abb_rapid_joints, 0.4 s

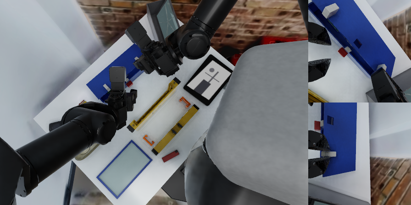R joints 76 -148 -47 -125 -139 -24 -61, 445 -87 128, 52 -2 -86, -3 -100 1, 12. L joints 71 151 36 -118 114 5 27, 400 32 83, 34 -37 -86, -74 -68 0, 28. Camera 183 100 854, 13 -14 -98, -72 -69 0
T_ROB_R: MoveAbsJ [76.2,-148.5,-46.7,-125.1,-138.8,-24.1,-60.8], vmax, fine, tool0;
T_ROB_R: g_MoveTo 12.4;
T_ROB_L: MoveAbsJ [70.9,151.2,36.4,-118.2,114.3,4.6,27.4], vmax, fine, tool0;
T_ROB_L: g_MoveTo 28.4;

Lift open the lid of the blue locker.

T_ROB_R: MoveAbsJ [72.4,-147.6,-50.1,-120.5,-145.2,-16.4,-58.7], vmax, fine, tool0;
T_ROB_R: g_MoveTo 7.8;
T_ROB_L: MoveAbsJ [62.3,143.0,32.8,-124.2,112.4,8.6,23.8], vmax, fine, tool0;
T_ROB_L: g_MoveTo 30.2;
